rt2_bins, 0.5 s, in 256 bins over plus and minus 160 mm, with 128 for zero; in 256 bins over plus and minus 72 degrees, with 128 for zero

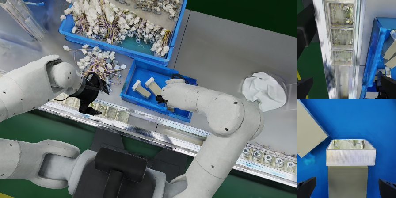R 378 -89 59, 12 4 -99, 32 -95 0, 70. L 245 167 273, 0 -41 -91, 100 0 0, 79. Camera 100 -56 1114, 24 7 -97, 28 -96 1

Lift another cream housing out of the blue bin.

0 130 128 108 128 128 128 160 128 128 128 128 128 128 0
